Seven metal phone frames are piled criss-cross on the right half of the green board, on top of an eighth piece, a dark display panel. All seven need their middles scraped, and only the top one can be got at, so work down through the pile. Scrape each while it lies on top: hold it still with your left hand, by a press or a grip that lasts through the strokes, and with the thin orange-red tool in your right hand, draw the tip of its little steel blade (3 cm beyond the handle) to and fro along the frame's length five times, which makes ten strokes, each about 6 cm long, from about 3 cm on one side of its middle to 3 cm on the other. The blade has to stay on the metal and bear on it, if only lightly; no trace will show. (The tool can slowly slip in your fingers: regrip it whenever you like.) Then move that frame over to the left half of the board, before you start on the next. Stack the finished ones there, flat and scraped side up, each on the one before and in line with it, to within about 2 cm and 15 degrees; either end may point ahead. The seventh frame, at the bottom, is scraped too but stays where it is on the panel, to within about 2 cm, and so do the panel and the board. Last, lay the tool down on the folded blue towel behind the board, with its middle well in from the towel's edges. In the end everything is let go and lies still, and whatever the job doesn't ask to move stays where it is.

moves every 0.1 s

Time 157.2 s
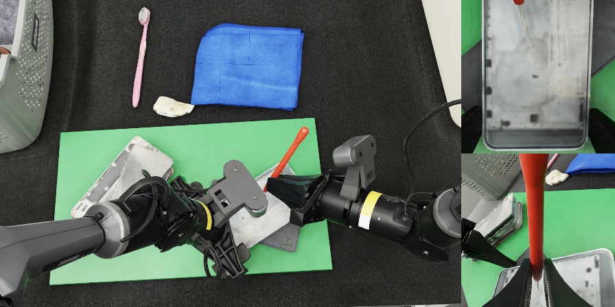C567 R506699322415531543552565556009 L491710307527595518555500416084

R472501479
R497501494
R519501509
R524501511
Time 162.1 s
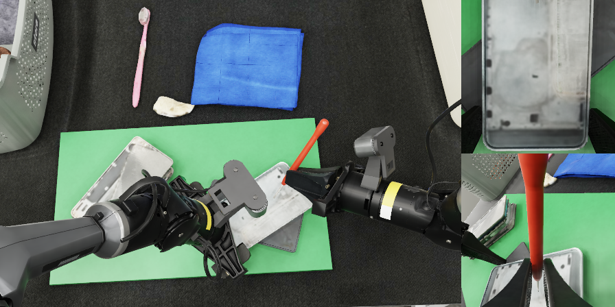C567 R515699326414531541551566556009 L491710307527595518554500416084

hold
R505490503
R509479506
R507470517499508497491 L500500500500500500514
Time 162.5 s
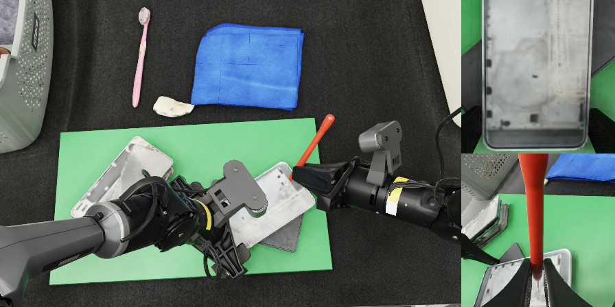C567 R518698328417537543556563554009 L491710307527595518554500416085

R501463525499516495491 L500500500500500500514
R490465535494524496491 L499500500500500500511
R482472541489530498491 L499500500
R478479542482532502491 L499495500
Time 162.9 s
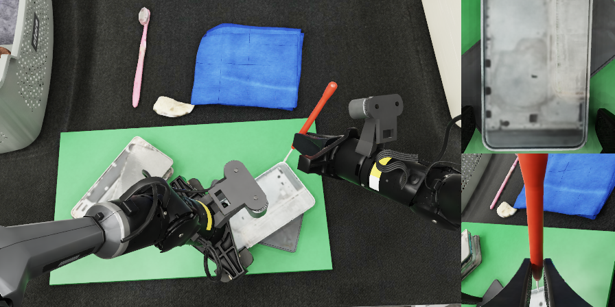C567 R518693339437551559575558531009 L491710307527595518554500416097

R477482541477532505491 L499491500
R475483540473529508491 L498482499
R472486540471526509491 L498473498
R471493536469523511491 L495468496
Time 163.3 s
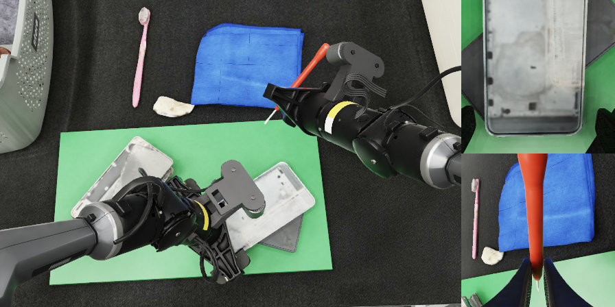C567 R513690354457568559578561486009 L490706305526595516554500416097

R471497533468521513491 L493467494
R471499527469521516491 L489471490
R473500526470521517491 L484476486
R477500527471523517491 L484483486
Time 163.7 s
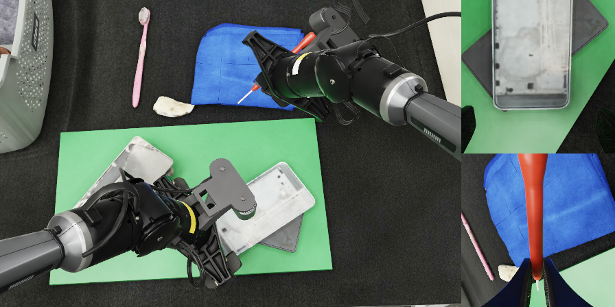C567 R506692361460581542566558451009 L487698303527595517554500416097

R477499528472524517491 L486487489
R477499528472525516491 L492491494
R476500529472526515491 L496494497
R475509531476524512491 L498495499
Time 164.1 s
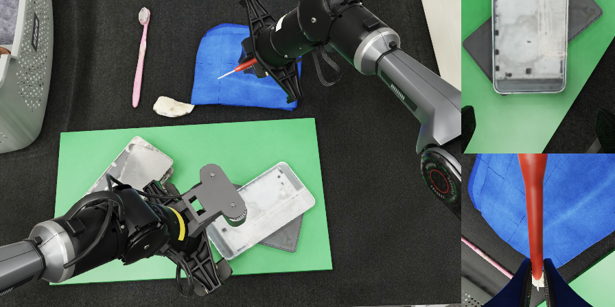C567 R499695371456587522538540417009 L484696300527595517554500416097

R474519532481521510491 L498496500
R480526523490514507491 L498496500
R486530513496508504491 L498496500
R490521508500504503491 L499497501
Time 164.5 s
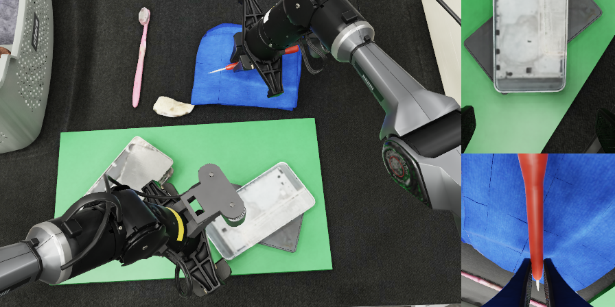C567 R496706376457589513526526407009 L484695300527595517554500416097

R490511509503504504491
R491501511505504504491
R491497511506503504491
R492496509505503503491
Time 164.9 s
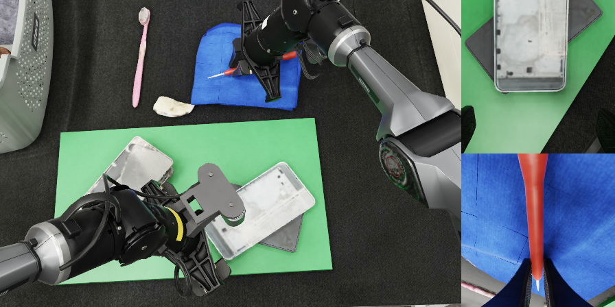C567 R496708376456589513525526407009 L484695300527595517554500416097

R492496508505503503491
R492496508505503503491
R493496509505503503491
R493495509505503503491
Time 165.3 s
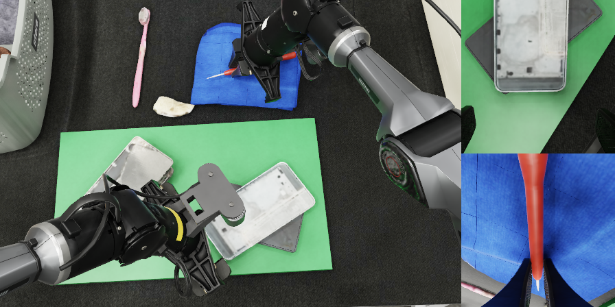C567 R496709377455589514525527407009 L484695300527595517554500416097

R493495508504503503491
R494495507504503503491
R495496504502502502491
R496497502
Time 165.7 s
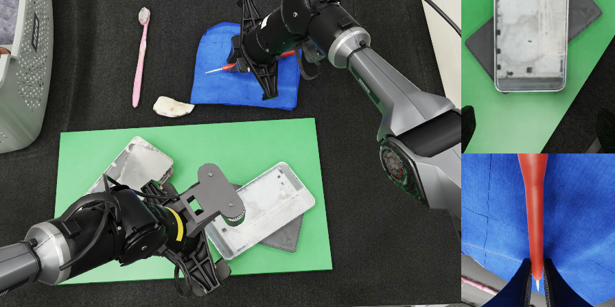C567 R495708378454587517523530407009 L484695300527595517554500416097

R497497500
R497497500
R497497500
R498497500
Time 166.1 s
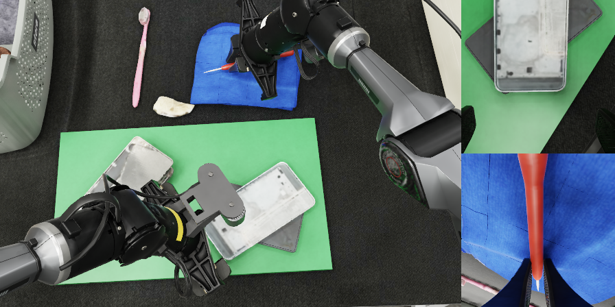C567 R494708378454587518522530407009 L484695300527595517554500416097

R499498500
hold
hold
R500500500500500500519
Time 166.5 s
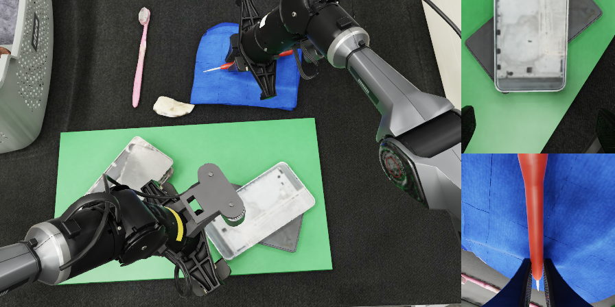C567 R494708379454587518522530407011 L484695300527595517554500416097

R500500500500500500519
R500500500500500500514
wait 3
R504494498
R507487496
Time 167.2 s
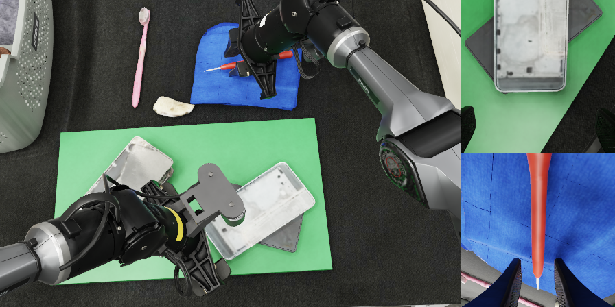C567 R494707378454587518522531407027 L484695300527595517554500416097

R513476492
R519468489
R523464486
R524463484
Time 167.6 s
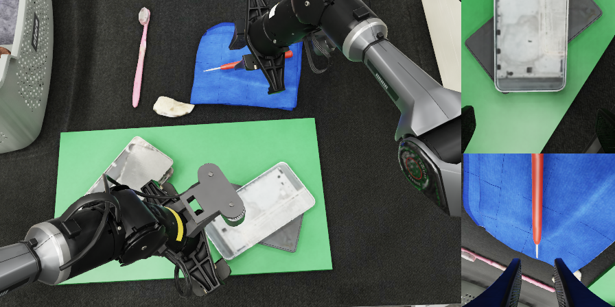C567 R497695375453586519522532408027 L484695300527595517554500416097

R522471485
R519479486
R513491491
R509499494
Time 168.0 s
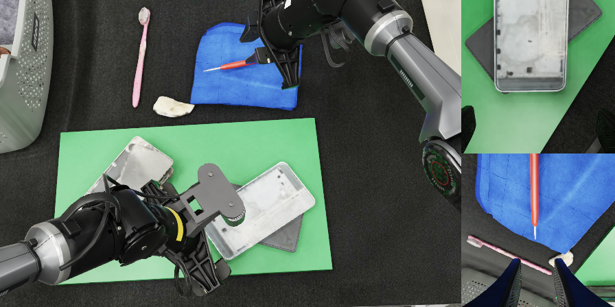C567 R501687372453586519521533408027 L484695300527595517554500416097

R507503497
R507504497
R506504498
R506504498
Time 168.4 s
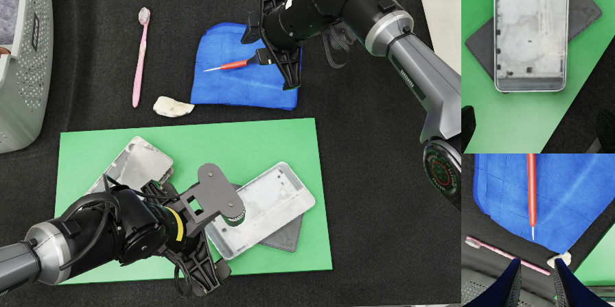C567 R502688372453586519522532408027 L484695300527595517554500416097

R505503499
R503501499
hold
hold
